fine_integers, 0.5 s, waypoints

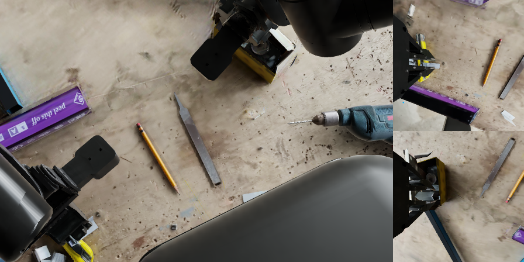R 443 -186 88, 23 1 -97, 88 42 21, 24. L 248 202 42, -19 -5 -98, -92 -33 19, 16. Camera 162 20 898, 17 -8 -98, -41 -91 0
44344,-18642,8848,15845,24782,1968,2385,24830,20218,4150,24391,-17207,-1818,1618

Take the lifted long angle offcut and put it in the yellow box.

45238,-18610,6648,15839,24832,1989,3726,24648,20301,3350,24357,-17216,-1867,0
